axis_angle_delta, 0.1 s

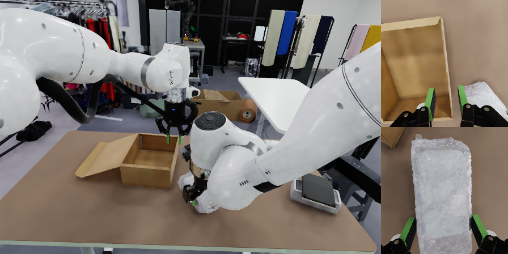R 404 -68 46, 26 -5 -96, 48 -86 18, 88. L 586 47 144, 0 0 -100, -7 -100 0, 40. Camera -104 6 588, 87 -2 -48, 0 -100 5

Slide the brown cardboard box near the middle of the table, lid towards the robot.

right position: 0.1 -0.2 -0.6; rotation: 0.91 0.42 -0.01 3.3
left position: 0.0 0.0 0.0; rotation: -0.55 -0.66 -0.51 0.1; gripper: 4.0
